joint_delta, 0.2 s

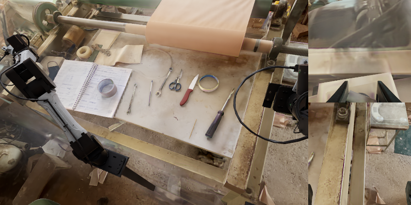R joints 17 65 53 -33 12 11, 328 -257 197, 73 0 -68, 1 -100 1, 98. L joints 59 144 127 -17 -24 -15, 284 936 133, 3 86 -50, 100 -4 -1, 30. Camera -51 -98 700, 42 36 -83, 37 -91 -21

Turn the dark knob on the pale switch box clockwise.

R500500500500500500501 L537469459503695625496
